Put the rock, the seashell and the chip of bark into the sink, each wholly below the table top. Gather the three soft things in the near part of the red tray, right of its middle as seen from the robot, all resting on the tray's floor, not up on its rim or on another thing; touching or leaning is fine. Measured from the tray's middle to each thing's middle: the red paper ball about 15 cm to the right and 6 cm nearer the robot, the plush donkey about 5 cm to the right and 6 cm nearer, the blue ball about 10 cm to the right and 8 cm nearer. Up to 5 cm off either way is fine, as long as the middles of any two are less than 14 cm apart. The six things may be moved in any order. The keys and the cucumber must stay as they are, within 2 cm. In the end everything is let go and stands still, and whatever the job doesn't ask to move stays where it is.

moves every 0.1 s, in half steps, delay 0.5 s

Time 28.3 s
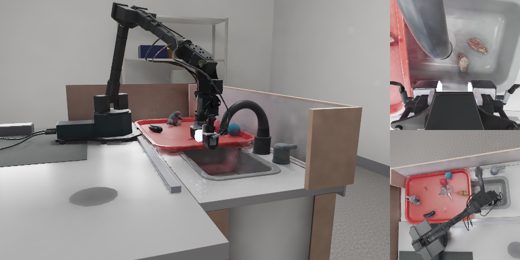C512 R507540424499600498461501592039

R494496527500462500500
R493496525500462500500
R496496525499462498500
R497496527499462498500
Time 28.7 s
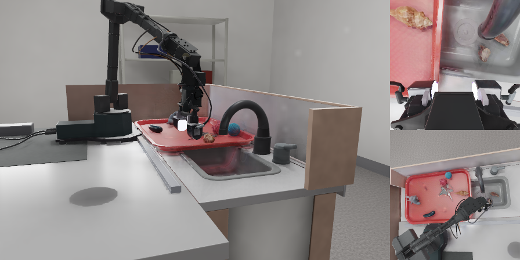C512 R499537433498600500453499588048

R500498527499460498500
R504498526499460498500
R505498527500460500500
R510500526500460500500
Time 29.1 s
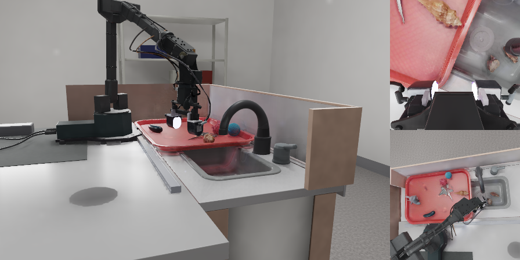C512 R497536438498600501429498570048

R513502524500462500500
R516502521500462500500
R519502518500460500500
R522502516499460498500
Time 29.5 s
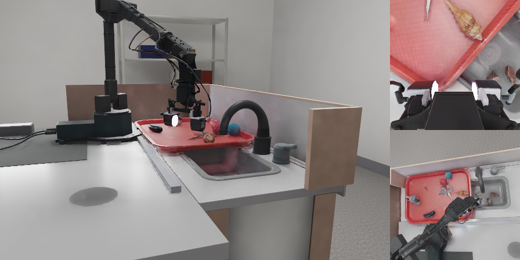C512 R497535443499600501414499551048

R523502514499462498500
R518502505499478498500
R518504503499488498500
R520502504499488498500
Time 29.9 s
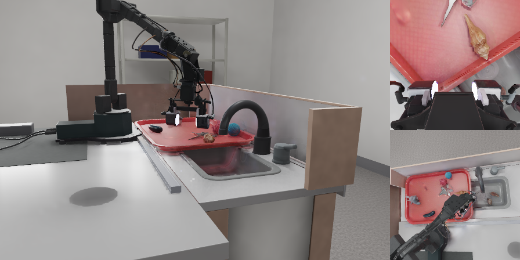C512 R500535447499600502402499521048

R522502504499488498500
R521502506498488501500
R520502504498488501500
R518502505500488500500
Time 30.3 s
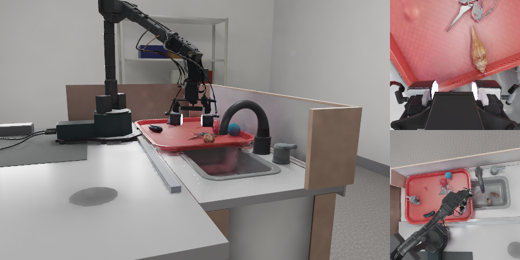C512 R502535449499600502400499505048

R511502504500492500500
R507502502
R505502503
R506500500
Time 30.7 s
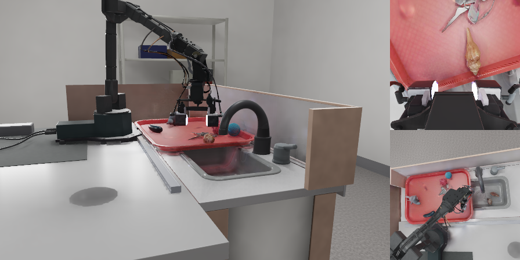C512 R506535450500600502400500499048

R504502502
R504502502
R503502503
R503502503
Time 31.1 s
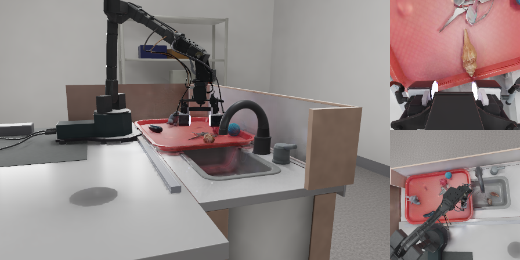C512 R507536450500600501400500496048

R504502502
R503502503
R503502503
R504502502
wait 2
R517510525
R527520549
R529534554
R525544547
R514548525
R504546510
R497538503
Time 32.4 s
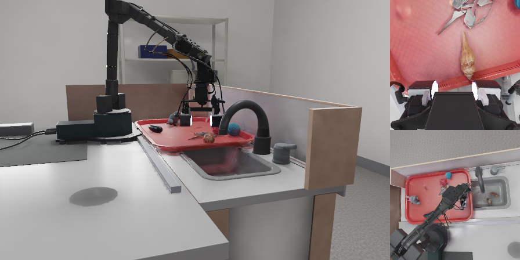C512 R509537453499600502400499494048

R496528501
R496516501498500501460
R496508501498500501460
R497506503498500501466
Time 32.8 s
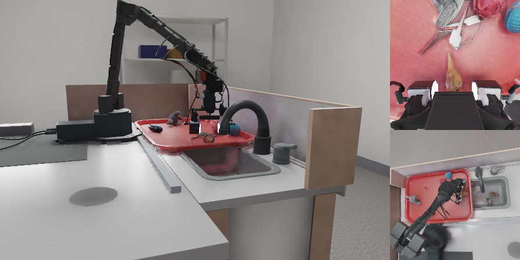C512 R514544460501600501400501492048

R497504500498500501471
R497504500500500500471
R497506503498500501471
R500468497
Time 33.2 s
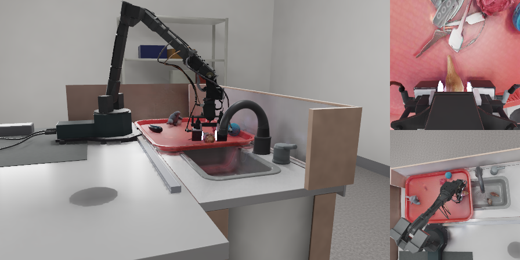C512 R514548460500600501400500492032

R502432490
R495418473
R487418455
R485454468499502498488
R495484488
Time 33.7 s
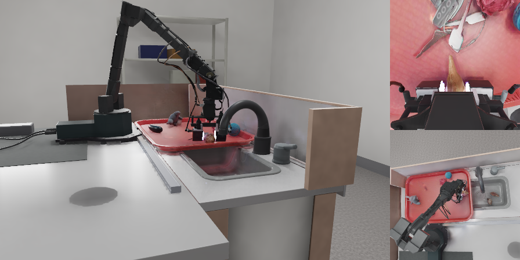C512 R513548460499600501400499493029

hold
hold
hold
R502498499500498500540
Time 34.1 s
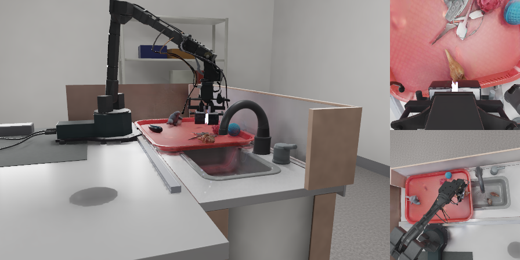C512 R511534454500600501400500495000

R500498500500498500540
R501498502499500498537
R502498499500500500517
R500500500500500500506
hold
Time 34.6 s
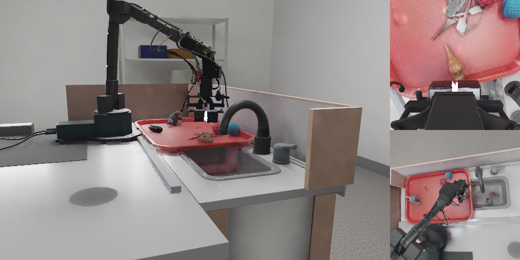C512 R511533454499600501400499494005

hold
hold
R500510506500484500500
R499520511500466500500
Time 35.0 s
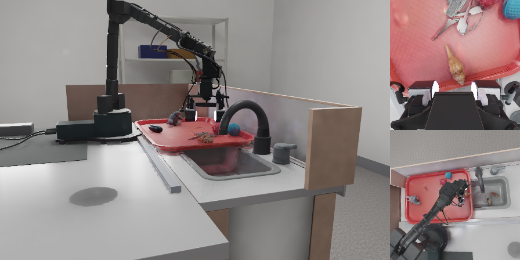C512 R511533454499600501400499494047

R500526516500462500500
R498530515498462501500
R498542513498470501500
R498554513500480503500
R495554510501490504500
R495548504
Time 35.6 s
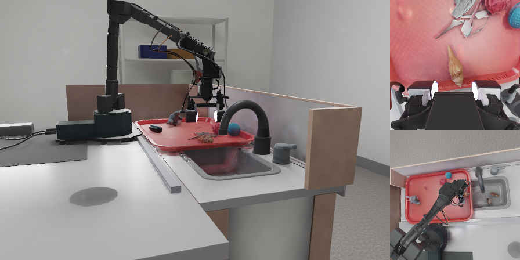C512 R512535456501600501403501475048

R496538501
R494532502
R496518501500500500460
R496510501500498503460
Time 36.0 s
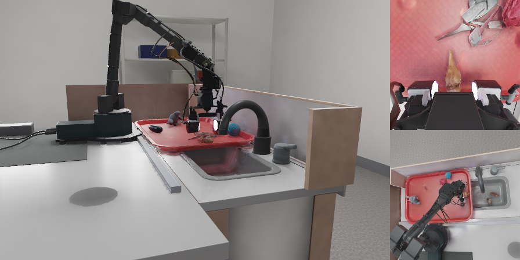C512 R512543458501600501408501461048

R496506501500500503466
R496506501500500500471
R497506503501498502471
R497504500498498501471
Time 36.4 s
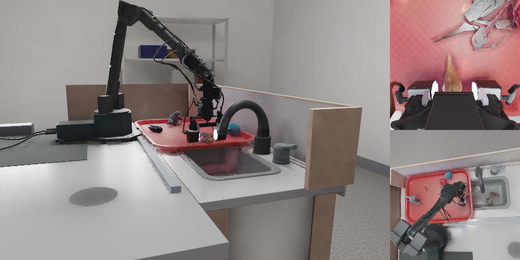C512 R512548458500600501408501460034

R500470497
R501434492
R493418474
R487420455
